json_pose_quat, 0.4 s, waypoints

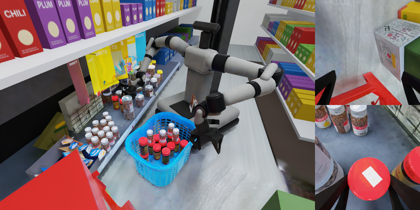R 432 -312 100, 78 16 -61, 21 -98 1, 51. L 341 422 210, -5 47 -88, -22 86 47, 89. Camera 781 687 761, -45 -69 -56, -84 55 0
{"right": {"position": [0.432, -0.312, 0.100], "rotation": [0.041, -0.891, -0.095, -0.441], "gripper": 0.051}, "left": {"position": [0.341, 0.422, 0.210], "rotation": [0.002, -0.114, 0.963, 0.244], "gripper": 0.089}}

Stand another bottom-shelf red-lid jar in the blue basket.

{"right": {"position": [0.378, -0.276, 0.123], "rotation": [0.071, -0.835, -0.329, -0.435], "gripper": 0.011}, "left": {"position": [0.341, 0.422, 0.211], "rotation": [0.003, -0.115, 0.963, 0.245]}}
